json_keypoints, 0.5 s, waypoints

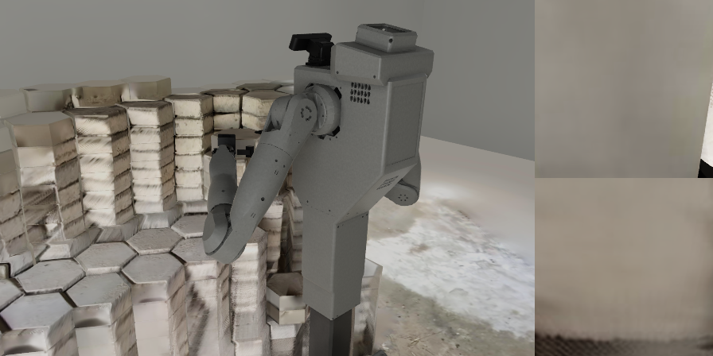R 471 -9 1306, 81 59 3, -6 2 100, 76. L 466 139 1308, 76 -64 -11, -8 8 -99, 76. Camera -1037 1148 1836, 73 -59 -34, -63 -78 0
{"right": {"points": [374.0, -80.2, 1302.5, 473.4, -10.4, 1258.5, 468.1, -8.2, 1353.9]}, "left": {"points": [374.4, 215.5, 1321.5, 461.8, 142.6, 1260.3, 469.7, 135.1, 1355.7]}}

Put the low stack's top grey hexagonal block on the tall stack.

{"right": {"points": [373.8, -81.1, 1286.8, 472.1, -10.6, 1265.7, 469.1, -10.1, 1317.8]}, "left": {"points": [374.8, 216.5, 1308.5, 464.4, 141.9, 1268.5, 468.2, 137.7, 1325.5]}}
